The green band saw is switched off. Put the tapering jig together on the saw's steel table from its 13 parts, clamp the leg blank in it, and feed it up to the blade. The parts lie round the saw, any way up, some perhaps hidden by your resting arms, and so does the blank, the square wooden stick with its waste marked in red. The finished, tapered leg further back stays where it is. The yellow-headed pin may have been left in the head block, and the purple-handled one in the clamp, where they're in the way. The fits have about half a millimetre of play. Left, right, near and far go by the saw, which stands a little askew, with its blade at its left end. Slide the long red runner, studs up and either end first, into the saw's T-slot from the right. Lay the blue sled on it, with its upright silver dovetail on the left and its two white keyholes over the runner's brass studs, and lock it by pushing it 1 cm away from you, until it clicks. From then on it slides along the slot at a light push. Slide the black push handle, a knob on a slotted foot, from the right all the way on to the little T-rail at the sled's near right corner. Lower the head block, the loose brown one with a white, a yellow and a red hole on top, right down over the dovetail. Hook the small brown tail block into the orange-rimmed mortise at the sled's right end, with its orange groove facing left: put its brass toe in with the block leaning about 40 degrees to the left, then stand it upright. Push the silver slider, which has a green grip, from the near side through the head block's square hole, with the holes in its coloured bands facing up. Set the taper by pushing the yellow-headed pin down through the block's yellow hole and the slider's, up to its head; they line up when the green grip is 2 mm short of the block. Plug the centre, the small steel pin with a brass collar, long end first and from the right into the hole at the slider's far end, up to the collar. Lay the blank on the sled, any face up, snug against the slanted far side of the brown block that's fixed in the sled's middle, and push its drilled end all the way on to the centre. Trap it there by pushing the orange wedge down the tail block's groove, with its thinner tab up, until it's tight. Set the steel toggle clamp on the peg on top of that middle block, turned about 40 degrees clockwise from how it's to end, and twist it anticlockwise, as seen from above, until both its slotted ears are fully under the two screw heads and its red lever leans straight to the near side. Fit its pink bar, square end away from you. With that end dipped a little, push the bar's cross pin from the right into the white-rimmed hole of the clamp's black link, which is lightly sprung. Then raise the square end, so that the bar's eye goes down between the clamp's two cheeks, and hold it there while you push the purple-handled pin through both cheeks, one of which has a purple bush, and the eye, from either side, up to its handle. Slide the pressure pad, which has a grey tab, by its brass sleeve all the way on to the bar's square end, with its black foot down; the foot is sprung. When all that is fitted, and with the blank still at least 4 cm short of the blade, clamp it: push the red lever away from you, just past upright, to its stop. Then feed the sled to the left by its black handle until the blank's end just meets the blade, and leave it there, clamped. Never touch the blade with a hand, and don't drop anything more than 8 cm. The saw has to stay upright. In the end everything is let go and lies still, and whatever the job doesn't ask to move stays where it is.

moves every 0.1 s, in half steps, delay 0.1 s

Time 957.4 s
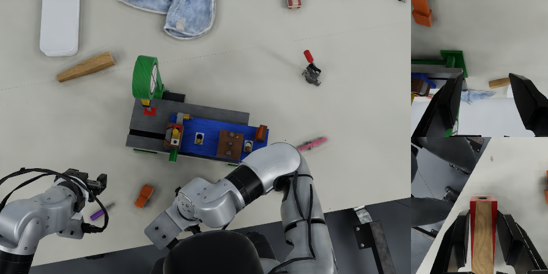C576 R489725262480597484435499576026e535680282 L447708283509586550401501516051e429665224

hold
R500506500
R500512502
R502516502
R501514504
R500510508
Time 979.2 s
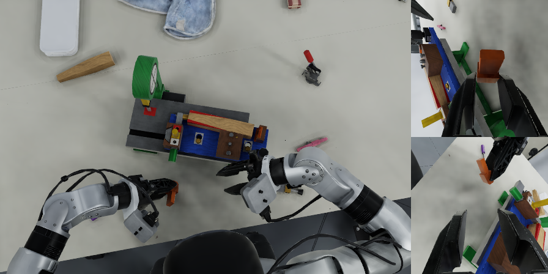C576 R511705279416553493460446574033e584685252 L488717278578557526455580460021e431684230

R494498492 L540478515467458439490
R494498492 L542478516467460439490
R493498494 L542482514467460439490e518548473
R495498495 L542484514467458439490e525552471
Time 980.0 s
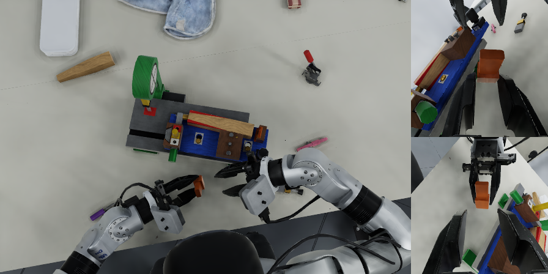C576 R510705278415552492459445573033e584686252 L502717281584515552534560427021e438699221

L525502506490488481490
L512500503494494490490
L504496501
L504494499
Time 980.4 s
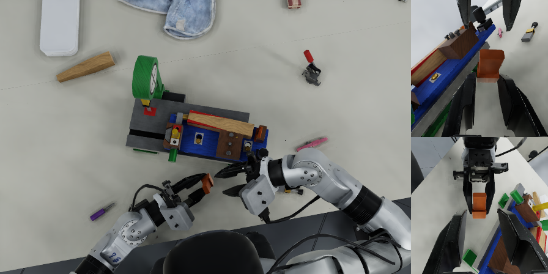C576 R510705278415552492459446574033e584686252 L505718282582512556542554427021e441703220

L504494499
L504494499
L504494499
L504494499
L502496500
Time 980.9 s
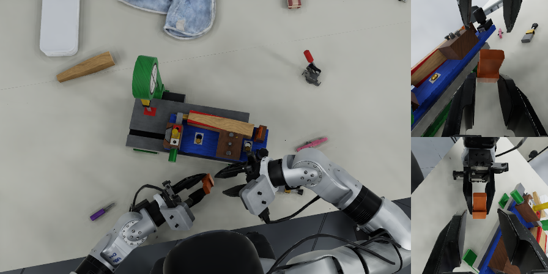C576 R510705278415552492460446574033e584686252 L505718282582511556543553427021e441703220

hold
hold
hold
R490508500
R482514498498500498500
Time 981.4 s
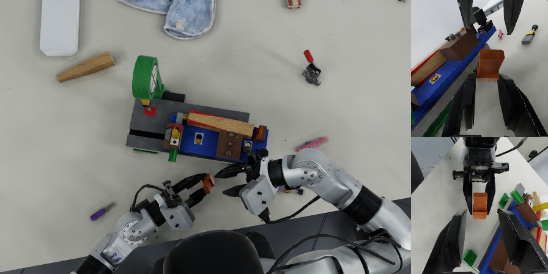C576 R510705278415552491460446574033e583686252 L505718282582511556543553427021e442703220

R478518497
R486514497499500496500
R488512497
R488510499
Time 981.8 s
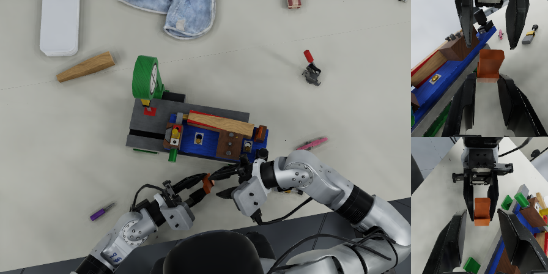C576 R507708278416553491459448575033e582689253 L505718282582511556543553427021e442703220

R488508499
R488508499
R486508499
R486506499
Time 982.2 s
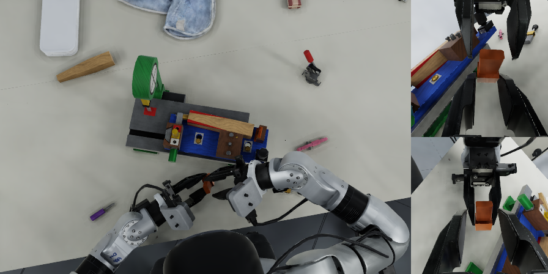C576 R504709277416553491459448575033e581690254 L505718282582511556543553427021e442703220

R492504500502500500466
R498502502502500500466
R500500500500498500481
R500500500500498498482
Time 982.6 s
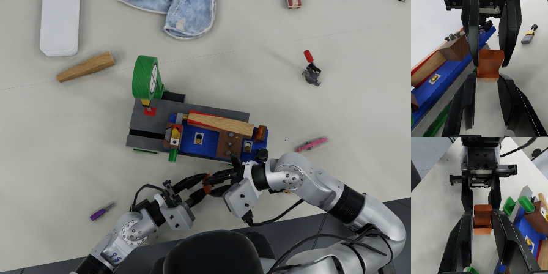C576 R504710277415552491460448575018e580691255 L505718282582511556543553426021e442703220

R500500500500500498482
hold
hold
hold
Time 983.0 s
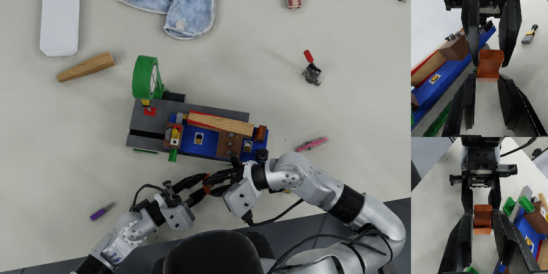C576 R503710277416553491460448575018e580691255 L505718282582511556543553427021e442703220

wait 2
L500498500500500500514
L500500500500500500514
L500500500500500500511
hold
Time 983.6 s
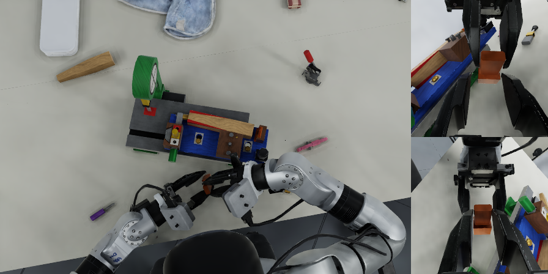C576 R503710277416553491459448575018e580691255 L505717282582511556543553427034e441703220

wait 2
L489500493
L480498487
L477498484
L488494489
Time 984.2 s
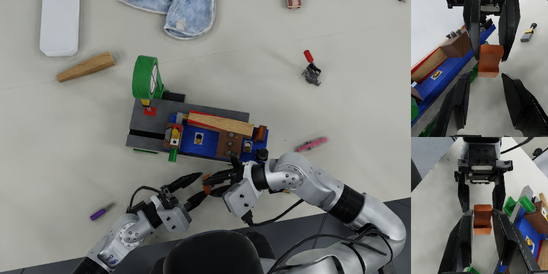C576 R504710277416553491459448575018e580691255 L502718281582512556543553426034e440701219

L490494491
L488496491
L486496489
L486496489
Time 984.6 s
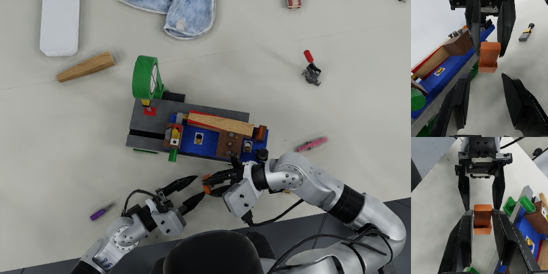C576 R504710277416553491459448575018e580691255 L500717279582511556543553427034e439700217

L486496489
L490496491
L495498497
hold
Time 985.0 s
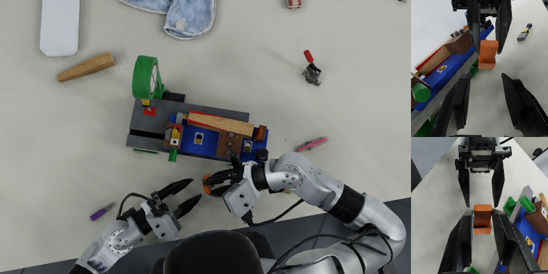C576 R504710277416553491459448575018e580690255 L499717278582511556543553427034e438698216

hold
hold
R516470502497508505490 L468494497492498500500
R534440504492518508490 L438486494482494498500
R552404508480524514490 L405482505471488491500
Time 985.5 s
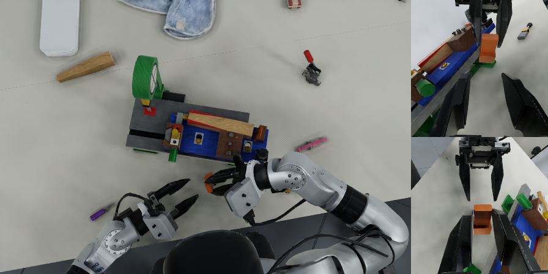C576 R507707278415553495463449577018e583687253 L493717277581515557543549425034e436695215

R558380515475526519490 L387478519467482484500
R560384542464532531490 L374476533471476483500
R559398567454536539490 L369474536475472482500
R558438595449544544490 L367466533486472482500
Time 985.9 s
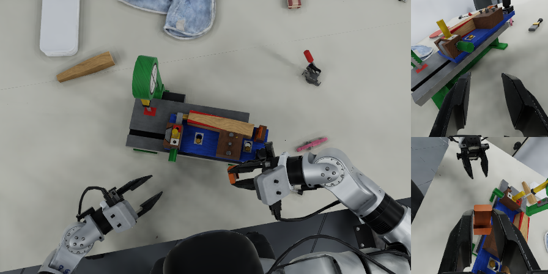C576 R518689284409541502484462591018e587679247 L473714281576520562556530423034e431685214

R558476605443548542490 L366462531491474484500
R551512600448546539490 L375460519500478490500
R548538589450542532490 L385462509503482495500
R535546561464528523490 L426474502504490499500
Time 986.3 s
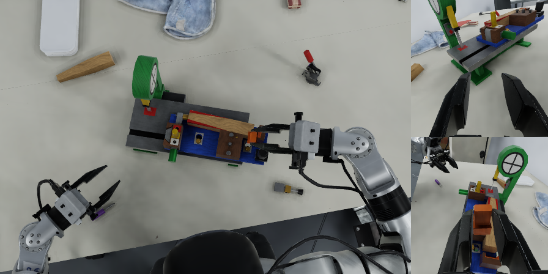C576 R527689301404521518517490598018e586683248 L453708284569516571567522429034e430682213

R526544539476518515490 L460486503504494501500
R514526518488508508490 L485494503
R506512508495504503490 L491496502
R503502503 L491496502
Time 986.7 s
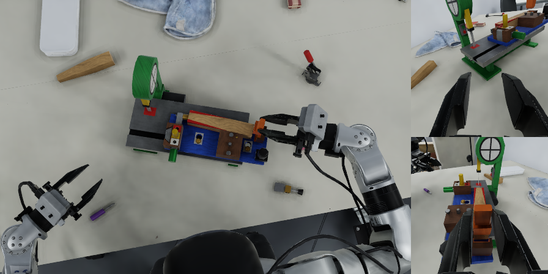C576 R530695306404517524524502597018e584687249 L449707284568515572569522431034e430681213

L491496502
L494498501
hold
hold
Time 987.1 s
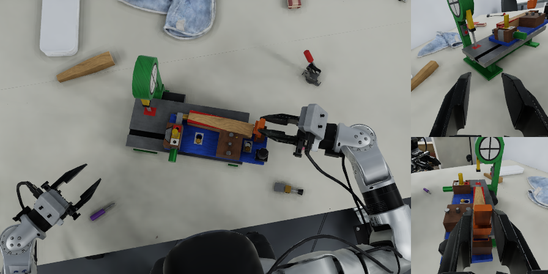C576 R531695306405517524525502597018e584687249 L448706284567515572569523431034e430681213

hold
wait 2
R500504498502500502490
R501510496503498503490
R500514498
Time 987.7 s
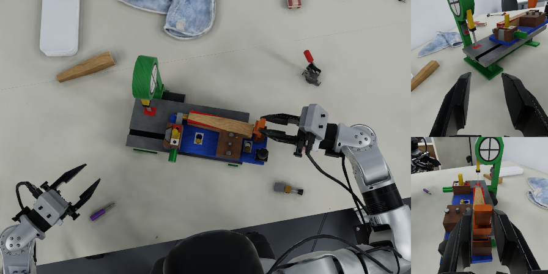C576 R531695306404515524524502597018e584688249 L448706284567515573569524431034e430681213

R500518498
R498516498
R498514500
R498516500
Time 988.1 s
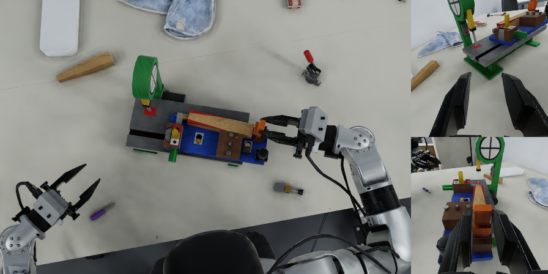C576 R531697306404515524524501597018e583689249 L448706284567515573569524431034e430681213

R498516500
R498510498
R498506500
R498504500
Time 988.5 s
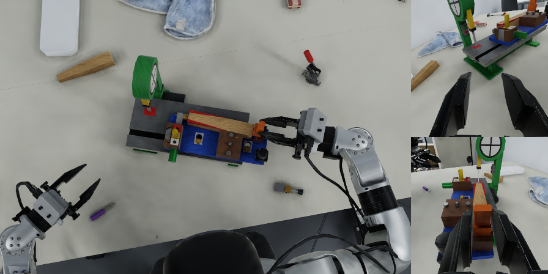C576 R531698306404515524524501597018e583690249 L448706284567515573569524431034e430681213

hold
hold
hold
hold
hold
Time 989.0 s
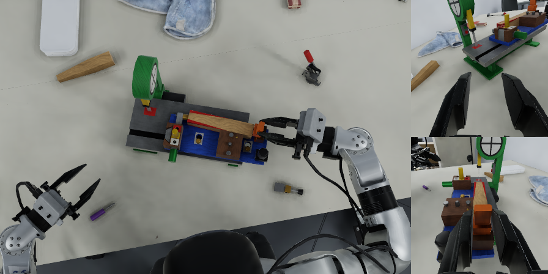C576 R531699306404516523524501597018e583690249 L448706284567515573569524431034e430681213

hold
R500506500
R500514500
R500512500
R500512500
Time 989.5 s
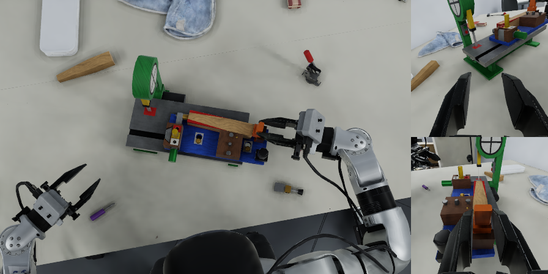C576 R531701306404516524524501597018e583691249 L448706284567515573569524431034e430681213

R498512500500500498490
R498512500
R498514498501500496490
R498520498
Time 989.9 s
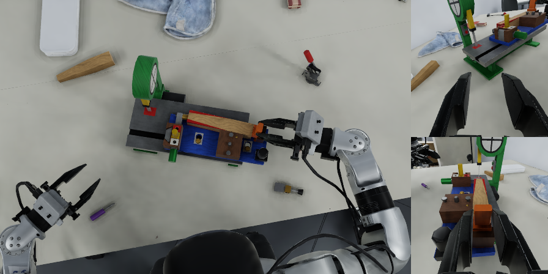C576 R530701306404515523524500597018e582692249 L448706284567515573569524431034e430681213

R500520498
R500518498495500497490
R500518498493500496490
R502518498493500496490
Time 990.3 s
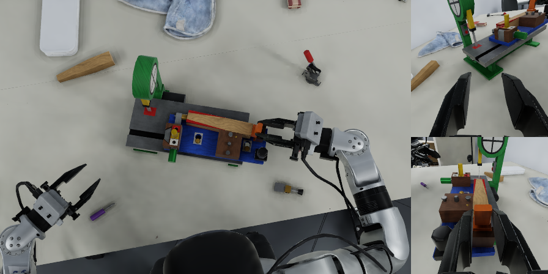C576 R530701306404515523523498597018e582692249 L448706284567515573569524431034e430681213

R503518497493502496490
R503518497493502496490
R503518497493502496490
R503516497495502497490
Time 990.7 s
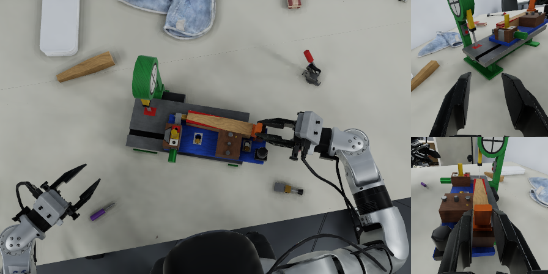C576 R530701306404515523523498597018e582692249 L448706284567515573569524431034e430681213

R503516497495500497490
R503516497495500497490
R503516497493500496490
R503516497493502496490
R502516498493502496490
